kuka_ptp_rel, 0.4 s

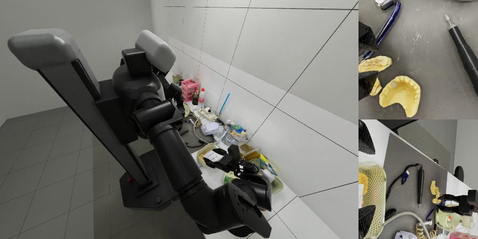R joints -9 -77 43 -85 -39 -34 72, 272 -290 144, -14 84 -53, 99 17 0, 81. L joints 112 132 74 -127 -4 65 -54, 315 162 31, 0 0 -100, -94 34 0, 31. Camera -59 -503 810, 34 61 -71, 87 -49 0

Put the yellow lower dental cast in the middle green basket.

R: GRIP(81.3)
L: PTP_REL {A1 0.93, A2 0.21, A3 0.34, A4 1.26, A5 0.21, A6 -0.91, A7 0.62}
L: GRIP(0.0)
